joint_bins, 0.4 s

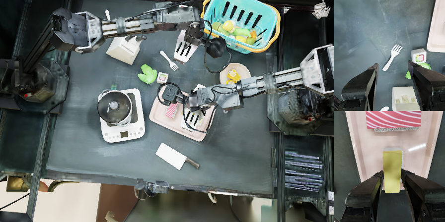R joints 9 10 22 0 53 29, -64 -97 62, -1 6 -100, 94 -33 -3, 25. L joints 15 41 -42 0 90 32, 143 -50 120, -1 1 -100, -95 32 1, 48. Camera -247 -15 953, 21 1 -98, 9 -100 1

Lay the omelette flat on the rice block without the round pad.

128 138 129 127 126 131 0 128 128 128 128 128 128 174
